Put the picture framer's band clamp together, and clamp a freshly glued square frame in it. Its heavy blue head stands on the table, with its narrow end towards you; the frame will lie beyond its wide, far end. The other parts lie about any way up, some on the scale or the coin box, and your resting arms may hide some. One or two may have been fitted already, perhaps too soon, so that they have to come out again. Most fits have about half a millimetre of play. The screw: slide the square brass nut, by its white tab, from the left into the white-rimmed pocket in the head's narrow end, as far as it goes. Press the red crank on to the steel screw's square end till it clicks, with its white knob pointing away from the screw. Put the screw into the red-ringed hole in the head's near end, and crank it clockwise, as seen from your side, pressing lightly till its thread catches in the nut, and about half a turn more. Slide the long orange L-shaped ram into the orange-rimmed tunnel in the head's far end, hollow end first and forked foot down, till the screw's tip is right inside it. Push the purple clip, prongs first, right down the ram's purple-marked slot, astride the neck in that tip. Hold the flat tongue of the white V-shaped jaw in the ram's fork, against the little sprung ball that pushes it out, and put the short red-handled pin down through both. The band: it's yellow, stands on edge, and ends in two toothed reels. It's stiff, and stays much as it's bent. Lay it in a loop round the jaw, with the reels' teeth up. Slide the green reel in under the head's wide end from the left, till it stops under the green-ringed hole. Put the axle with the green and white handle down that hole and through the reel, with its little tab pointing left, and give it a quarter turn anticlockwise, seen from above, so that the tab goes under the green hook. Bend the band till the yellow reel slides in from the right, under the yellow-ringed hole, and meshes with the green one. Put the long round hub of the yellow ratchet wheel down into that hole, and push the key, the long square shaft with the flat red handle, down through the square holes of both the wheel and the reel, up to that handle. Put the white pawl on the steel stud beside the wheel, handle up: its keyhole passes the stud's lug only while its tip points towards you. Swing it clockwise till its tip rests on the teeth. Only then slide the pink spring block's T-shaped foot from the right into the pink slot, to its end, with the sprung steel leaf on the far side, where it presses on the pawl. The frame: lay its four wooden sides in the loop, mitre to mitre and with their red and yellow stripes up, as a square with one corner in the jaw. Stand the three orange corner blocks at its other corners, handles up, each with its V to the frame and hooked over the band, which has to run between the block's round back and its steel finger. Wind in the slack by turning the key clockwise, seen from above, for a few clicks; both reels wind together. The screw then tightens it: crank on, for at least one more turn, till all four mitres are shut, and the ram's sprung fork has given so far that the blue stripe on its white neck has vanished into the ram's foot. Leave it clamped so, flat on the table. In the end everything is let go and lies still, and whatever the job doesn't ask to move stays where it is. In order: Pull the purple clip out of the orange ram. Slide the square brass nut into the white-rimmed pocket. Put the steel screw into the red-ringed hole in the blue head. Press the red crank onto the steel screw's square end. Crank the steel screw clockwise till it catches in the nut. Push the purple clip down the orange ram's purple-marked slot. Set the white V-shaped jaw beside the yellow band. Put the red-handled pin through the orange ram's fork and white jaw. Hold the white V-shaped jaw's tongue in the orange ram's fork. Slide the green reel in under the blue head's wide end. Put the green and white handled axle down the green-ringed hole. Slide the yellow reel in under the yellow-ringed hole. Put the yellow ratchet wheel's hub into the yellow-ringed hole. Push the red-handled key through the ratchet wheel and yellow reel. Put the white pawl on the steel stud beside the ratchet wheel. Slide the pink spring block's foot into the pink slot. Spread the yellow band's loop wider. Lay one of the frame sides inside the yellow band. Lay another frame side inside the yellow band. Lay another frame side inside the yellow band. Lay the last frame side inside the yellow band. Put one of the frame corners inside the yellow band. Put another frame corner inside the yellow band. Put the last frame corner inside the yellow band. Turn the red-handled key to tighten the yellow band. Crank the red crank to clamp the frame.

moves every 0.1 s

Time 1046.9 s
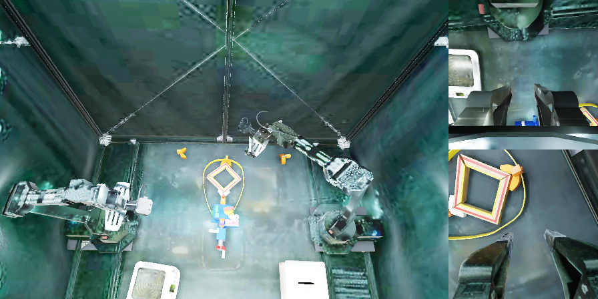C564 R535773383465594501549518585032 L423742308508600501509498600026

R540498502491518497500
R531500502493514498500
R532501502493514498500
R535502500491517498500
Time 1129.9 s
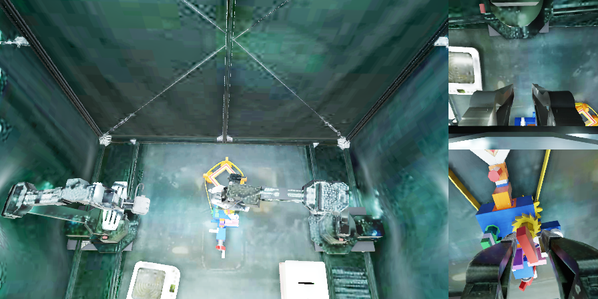C564 R511786322500600499597500477024 L422740308511599500509499600021

L502507500501500504500
L502507500501500504500
L502506500500501503500
L502506500500501503500
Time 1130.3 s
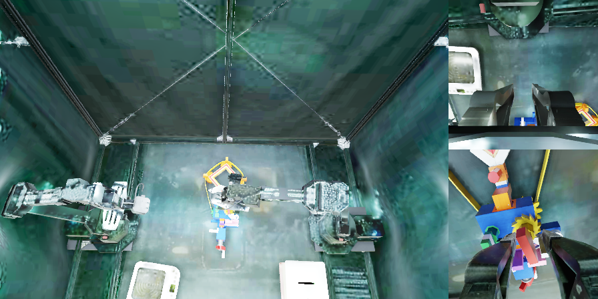C564 R512786323500600499597500477025 L422740308511599500509499600021

L502507500501501504500
L502507500501500504500
L502506499500501503500
L502506500500501503500
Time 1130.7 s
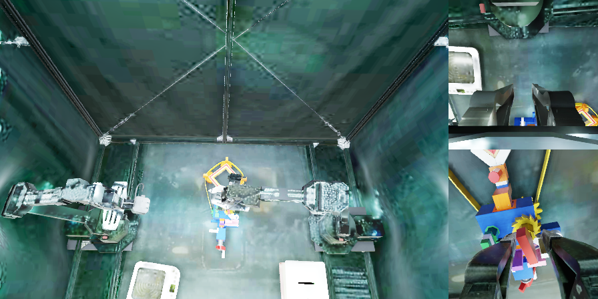C564 R512786322500600500598500478025 L422740308511599501509499600021

L502507500500501504500
L502507500501501504500
L502507500501500504500
L502506500501500503500
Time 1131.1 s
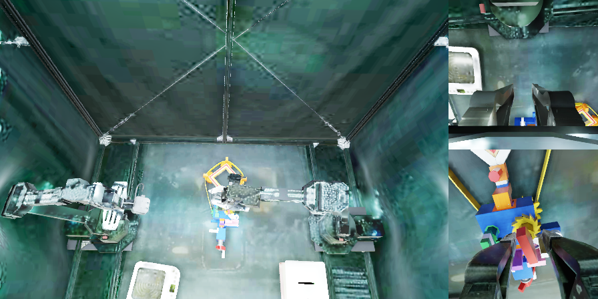C564 R512786322500600500598500478025 L422740308511599501509498600021

L502506500500501503500
L502507499500501504500
L502507499500501504500
L502507500501500504500
L502506500501500503500
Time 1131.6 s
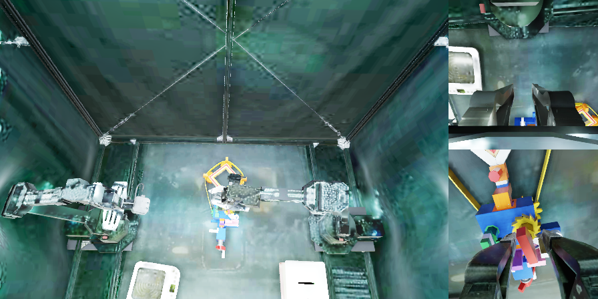C564 R512786322500600500598500478025 L422740308511599501509498600021

R499489500 L502506500500501503500
R499477500 L502507499500501504500
R497466497501500499500 L502507499500501504500
R495460493502499499500 L502507500501501504500
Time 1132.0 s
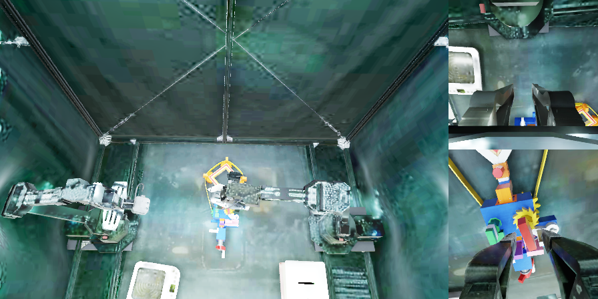C564 R511779322502600500598499479025 L422740308511599500509499600021

R492462478507498495500 L502506500501501503500
R489464466512497493500 L502506500500501503500
R489481457515496492505 L502507500500501504500
R491498457516495493505 L502507500501500504500
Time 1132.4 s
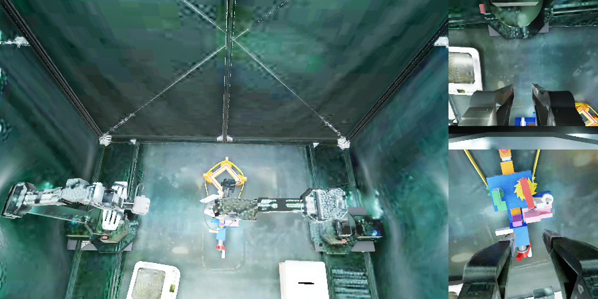C564 R508769310508599514598495483029 L422740308511599500509499600021

R494506467514497494500 L502506500501500503500
R495512471513498496500 L502506499500501503500
R496517471514499497500 L502507499500501504500
R496520469514498498500 L502507500500501504500
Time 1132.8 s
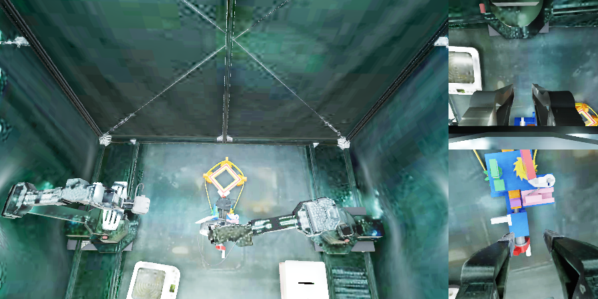C564 R506772299511595530599493485030 L422740308511599500509499600021

R497524468513497499500 L502506500501501503500
R498527469513497500500 L502507500501500504500
R499528472513497500500 L502507499500501504500
R500529474511497501500 L502506500500501503500
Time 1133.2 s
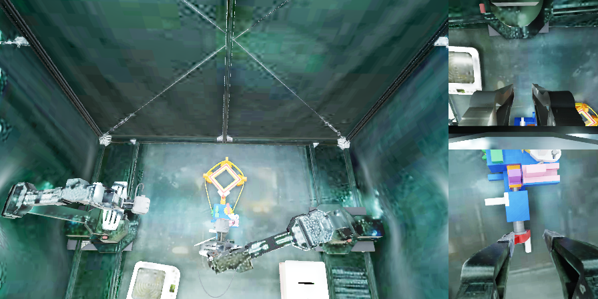C564 R505781288510589544599495489030 L422740308511599501509499600021

R500529477510497502500 L502506500500501503500
R501526482508497502500 L502507500501500504500
R503524487507498500500 L502507500501500504500
R503517493505499500500 L502506500501501503500
